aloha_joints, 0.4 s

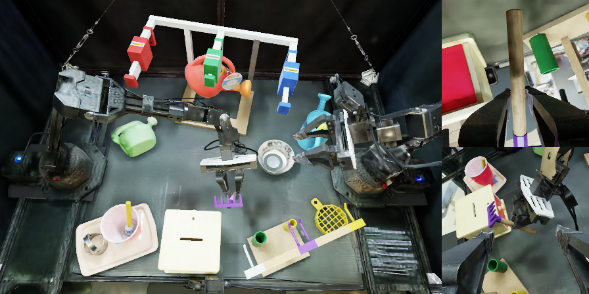R joints 28 -47 39 -37 49 67, -49 -174 318, 4 86 -51, 91 -24 -33, 62. L joints 8 31 -8 -52 68 -58, -101 -44 113, -72 -19 -67, 2 -97 25, 14. Camera -317 -1 840, 45 -1 -89, 2 -100 2
[0.140, 0.539, -0.137, -0.911, 1.190, -1.010, 0.22, 0.487, -0.827, 0.685, -0.647, 0.848, 1.172, 1.00]

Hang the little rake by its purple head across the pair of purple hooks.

[0.140, 0.617, -0.276, -1.096, 1.215, -1.129, 0.11, 0.487, -0.827, 0.685, -0.647, 0.848, 1.172, 1.00]
